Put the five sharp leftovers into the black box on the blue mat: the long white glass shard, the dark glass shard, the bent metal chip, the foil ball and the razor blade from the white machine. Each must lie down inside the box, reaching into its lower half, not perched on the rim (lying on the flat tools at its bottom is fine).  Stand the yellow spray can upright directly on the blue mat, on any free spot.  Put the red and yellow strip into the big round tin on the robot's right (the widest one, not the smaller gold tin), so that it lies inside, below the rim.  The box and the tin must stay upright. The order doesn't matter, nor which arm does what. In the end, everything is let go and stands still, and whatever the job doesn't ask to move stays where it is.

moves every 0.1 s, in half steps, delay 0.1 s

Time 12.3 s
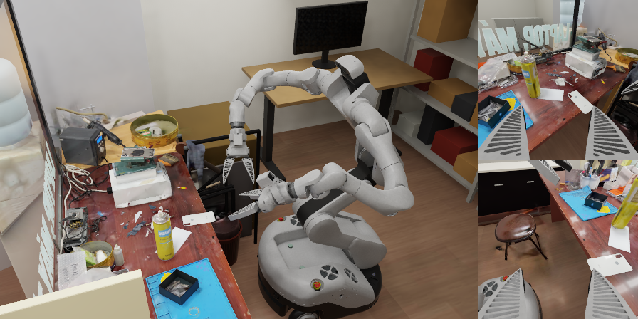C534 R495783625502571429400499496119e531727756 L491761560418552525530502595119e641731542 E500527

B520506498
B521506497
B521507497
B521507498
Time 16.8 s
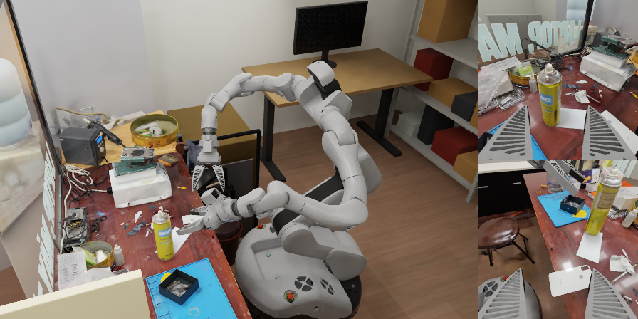C534 R463783611500571429400499499119e503727741 L444769546421554528534500594103e595729521 E500527

L469504493
L468504495
L469504498
L470506502
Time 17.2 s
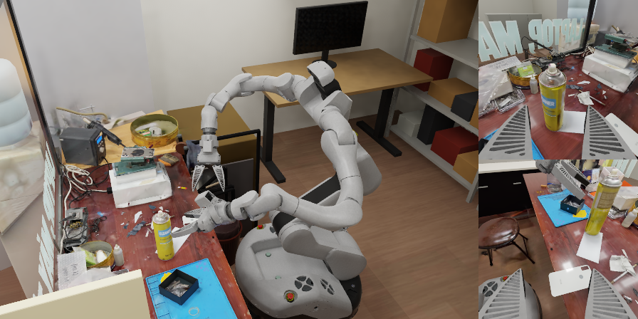C534 R463783611500571429400499499119e503727741 L439772546420554528533500594103e590730521 E500527

L470506502
L470506502
L470506502
L470508504
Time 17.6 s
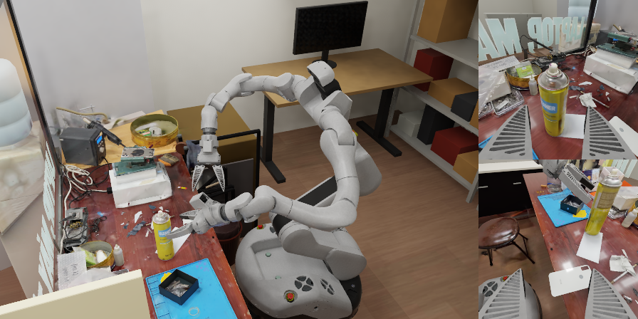C534 R463783611500571429400499499119e503727741 L434774547420554528534500594103e585731521 E500527

L470508504
L470506504
L472506505
L472506505
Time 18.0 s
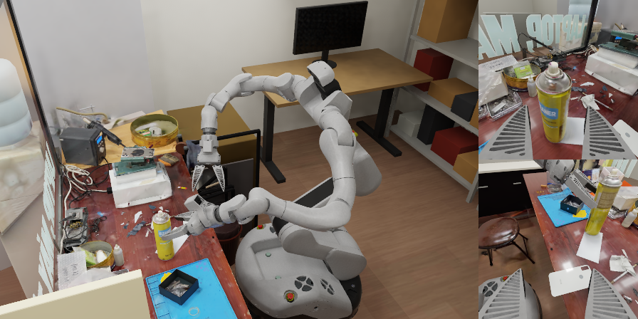C534 R463783611500571429400499499119e503727741 L429778548420554528533501594103e581732522 E500527

L471508507
L471508507
L471508507
L471508507
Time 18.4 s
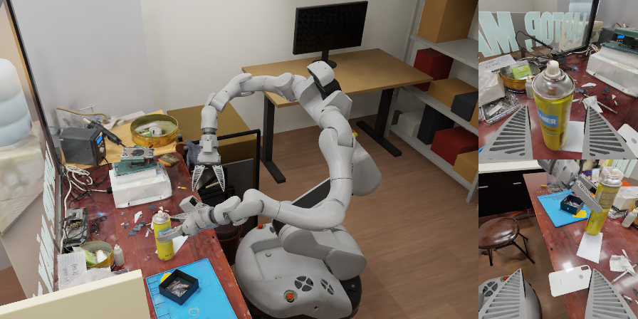C534 R463783611500571429400499499119e503727741 L424781550420554528533501594103e576734523 E500527

L474506505
L476504504
L485500502499500502460
L494496500499500502460
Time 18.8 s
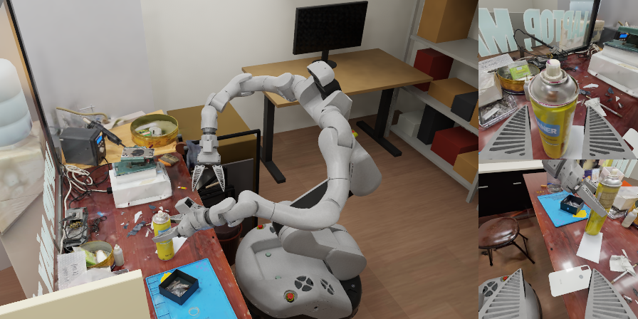C534 R463783611500571429400499499119e503727741 L420783551420553528533501594093e573735524 E500527

L498496499499500502470
L498498501499500502481
L498498501499500502481
L498498501499500502481
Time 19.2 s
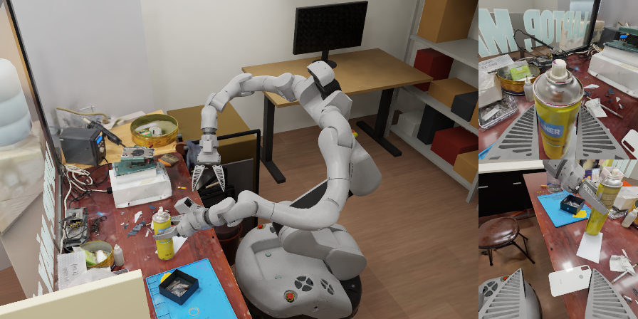C534 R463783611500571429400499499119e503727741 L420783551420553528533501594073e572735524 E500527

L498486499
L500474500
L500466500
L499464502
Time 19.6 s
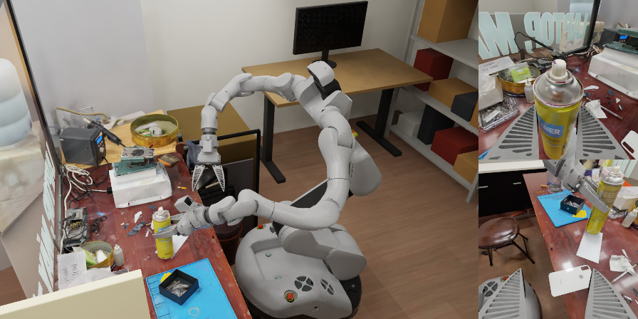C534 R463783611500571429400499499119e503727741 L420780551420553527533501594073e572734524 E500527

L498464499
L498464499
L500462500
L499474502
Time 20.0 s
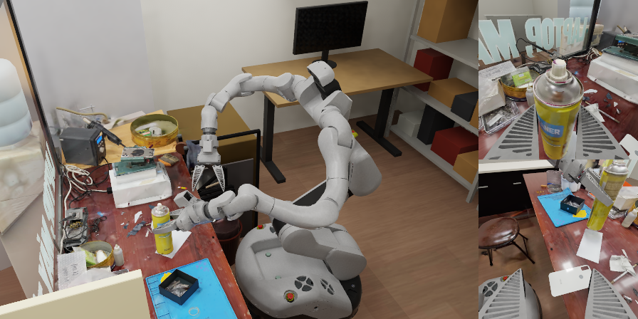C534 R463783611500570429400499499119e503727741 L420774550420553528533501594073e571733523 E500527

L499474502
L499470502
L500464500
L500464500
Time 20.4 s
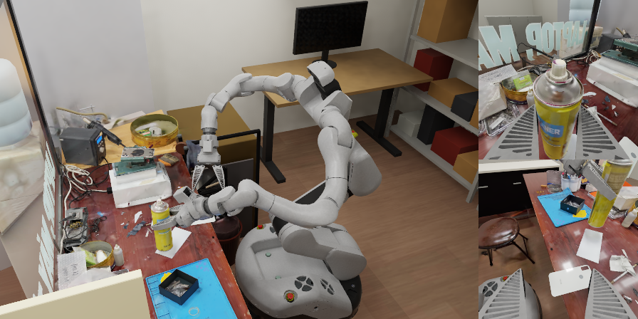C534 R463783611500570429400499499119e503727741 L420770551420553528533501594073e571731523 E500527

L499464502
L499462502
L500462500
L500474500
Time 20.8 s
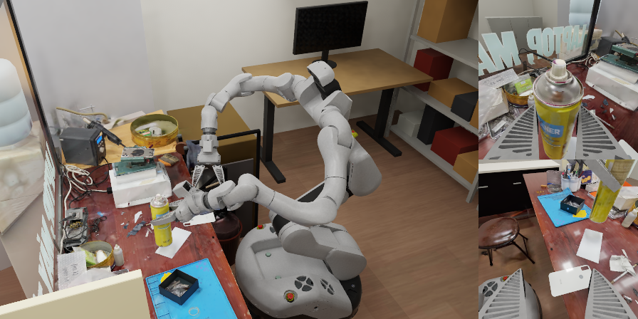C534 R463783611500570429400499499119e503727741 L420764551420553528533501594073e570730522 E500527

L500486500
L499494502
L499494502
hold
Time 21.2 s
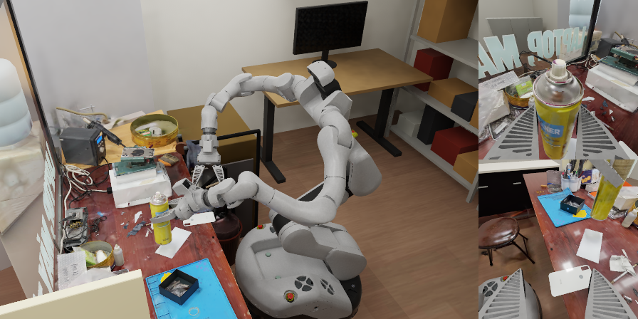C534 R463783611500570429400499499119e503727741 L420762550420553527533501594073e569729522 E500527

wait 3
L502498492e504502501
L510494465501496502490e516510500
L522496429503490503490e534520503
L540506399503488503490e551528504
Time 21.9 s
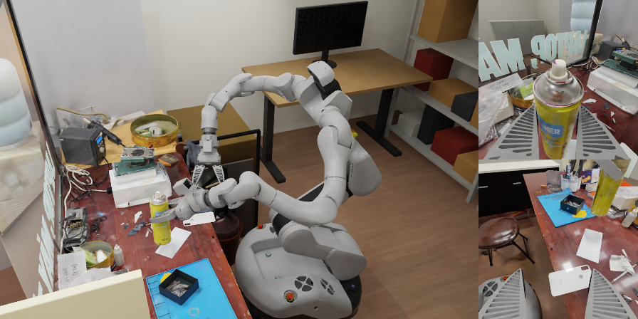C534 R463783611500570429400499499119e504727741 L420758545418551526531501595073e572730522 E500527

L560514373503484503490e565532505
L582524350504482501490e576532509
L603532342502480499490e584530513
L623540339502478494490e587524516
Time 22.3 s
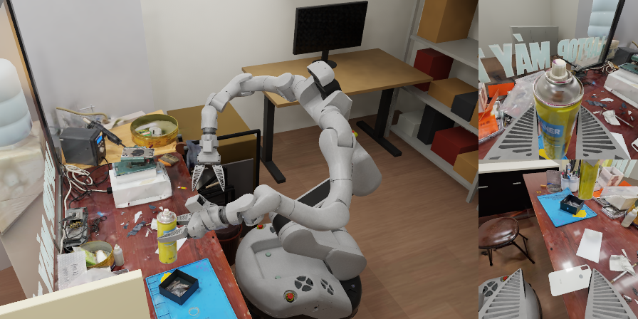C534 R463783611500570429400499499119e504727741 L433756517413547517519501598073e584735523 E500527

L637544347500480492490e586518517
L641544362498480491490e582514518
L632542389498482491490e574510518
L607536421498488491490e556504515
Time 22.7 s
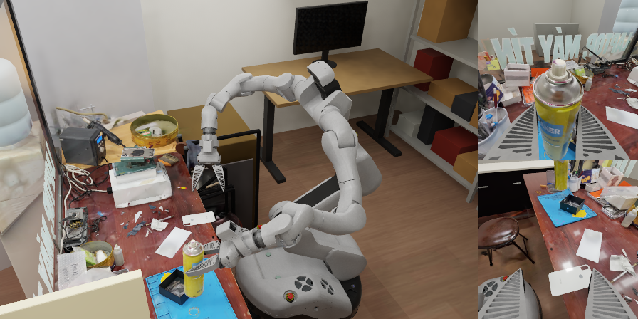C534 R463783611500570429400499499119e504727741 L460760485413550503504501600073e600738526 E500527

L568526454500494494490e533500509
L527518485e514500504
L507512498
L502506499
